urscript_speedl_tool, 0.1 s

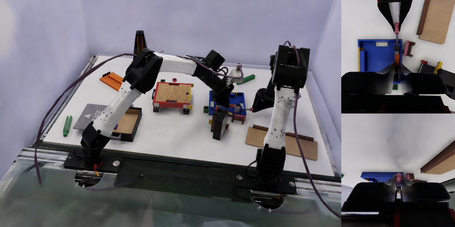R 369 826 1039, -15 99 0, -9 -1 -100, 13. L 247 804 1051, 76 64 -8, -11 0 -99, 14. Camera 863, 0 63 77, 100 0 0

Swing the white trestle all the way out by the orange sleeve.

speedl(in_tool([-0.037, 0.002, 0.005, 0.00, 0.00, 0.00]), a=5) # right
rq_move(255) # right
speedl(in_tool([0.000, 0.000, 0.000, 0.00, 0.00, 0.00]), a=5) # left
rq_move(255) # left
